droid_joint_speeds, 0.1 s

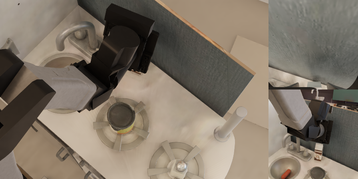R joints -3 103 38 33 -16 -9, 420 17 140, 83 23 -51, 26 -97 -1, 61. Camera 96 -246 1054, 25 20 -95, 63 -78 0

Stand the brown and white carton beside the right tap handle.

[0.00, -0.01, 0.00, -0.01, 0.00, 0.00, 0.19]
